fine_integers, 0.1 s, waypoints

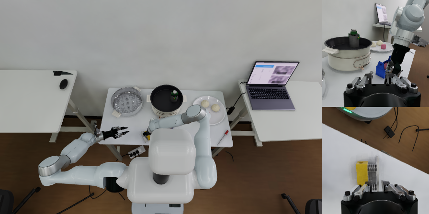R 410 131 48, 11 36 -93, -44 85 28, 24. L 399 255 201, 38 -88 -30, -90 -42 9, 29. Camera -128 10 1465, 50 -1 -86, 0 -100 1
40954,13106,4780,-6317,28426,4899,2428,39888,25543,20072,17973,-10715,12393,2881

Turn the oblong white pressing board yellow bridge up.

40856,13559,3938,-6265,28450,4947,0,39901,25514,20083,17822,-10724,12460,2962
